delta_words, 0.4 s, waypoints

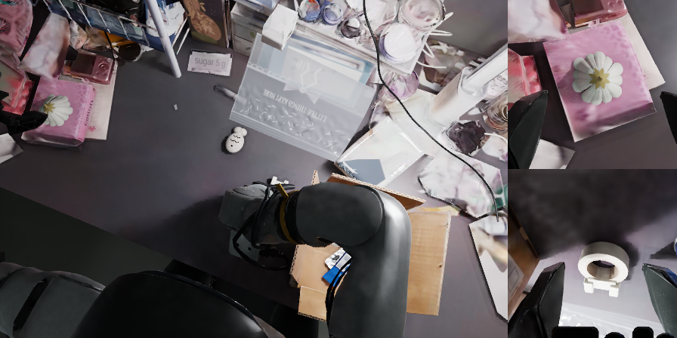R 32 703 137, 29 92 28, -92 18 35, 56. L -378 614 273, 30 79 53, 88 -1 -47, 76. Camera 727, 0 97 26, 100 0 0

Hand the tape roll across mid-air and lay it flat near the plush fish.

R right 4 down 10 away 4 tipaway 0 close 30 L right 0 open 1
